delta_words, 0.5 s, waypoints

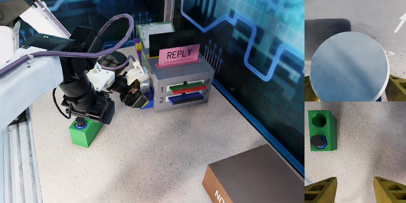R -125 460 446, 11 94 32, 95 -1 -31, 43. L -14 610 705, 75 61 23, 30 0 -96, 71. Camera 658, 2 67 74, 100 -3 0

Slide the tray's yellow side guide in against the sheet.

R right 0 tipaway 0 open 1 L right 0 close 59
